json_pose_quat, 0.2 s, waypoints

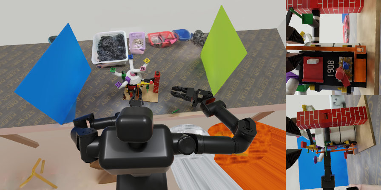R 409 -253 205, 37 92 -13, -92 38 8, 26. L 448 -3 156, 99 -12 -2, 12 99 0, 18. Camera -167 -34 1178, 49 0 -87, -3 -100 -1
{"right": {"position": [0.409, -0.253, 0.205], "rotation": [0.530, -0.397, 0.640, 0.391], "gripper": 0.026}, "left": {"position": [0.448, -0.003, 0.156], "rotation": [0.697, 0.041, 0.714, -0.044], "gripper": 0.018}}

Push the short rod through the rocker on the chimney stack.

{"right": {"position": [0.409, -0.253, 0.204], "rotation": [0.530, -0.396, 0.640, 0.390], "gripper": 0.027}, "left": {"rotation": [0.700, 0.045, 0.711, -0.047], "gripper": 0.019}}
